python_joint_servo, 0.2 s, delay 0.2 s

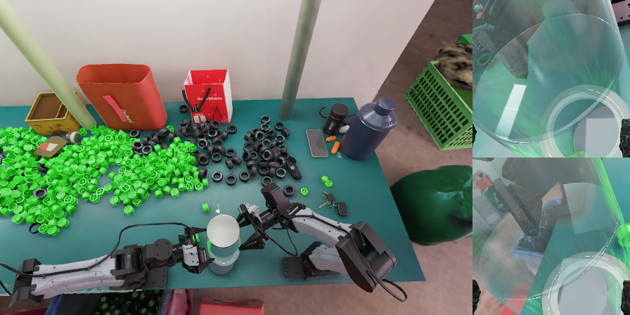R joints 35 70 24 -5 -73 -22, 90 -51 138, -39 89 -24, 85 25 -46, 94. L joints -79 33 14 -6 -7 23, 69 48 143, 28 -87 -41, -91 -11 -40, 94. Camera -133 -38 990, 54 -3 -84, -6 -100 -1
right.servo_j([0.608, 1.224, 0.420, -0.088, -1.273, -0.377])
right.gripper.move(0.094)
left.servo_j([-1.376, 0.571, 0.245, -0.097, -0.122, 0.397])
left.gripper.move(0.094)

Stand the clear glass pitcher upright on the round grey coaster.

right.servo_j([0.688, 1.207, 0.465, 0.015, -1.343, -0.332])
left.servo_j([-1.563, 0.521, 0.265, -0.054, -0.347, 0.315])
